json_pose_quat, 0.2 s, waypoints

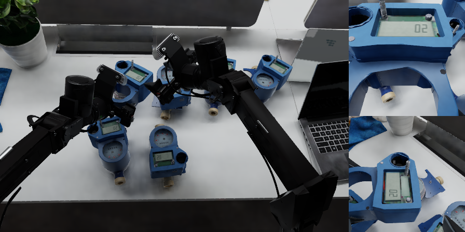R 467 32 264, 41 76 -51, 85 -52 -9, 87. L 436 134 194, 71 -38 -59, -48 -88 -1, 87. Camera -1 0 871, 50 -2 -87, 3 -100 4
{"right": {"position": [0.467, 0.032, 0.264], "rotation": [0.277, -0.768, -0.406, -0.411], "gripper": 0.087}, "left": {"position": [0.436, 0.134, 0.194], "rotation": [0.107, 0.864, -0.224, 0.438], "gripper": 0.087}}

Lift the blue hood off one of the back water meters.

{"right": {"position": [0.465, 0.033, 0.267], "rotation": [0.281, -0.765, -0.409, -0.411], "gripper": 0.088}, "left": {"position": [0.432, 0.130, 0.189], "rotation": [0.117, 0.864, -0.229, 0.432], "gripper": 0.066}}
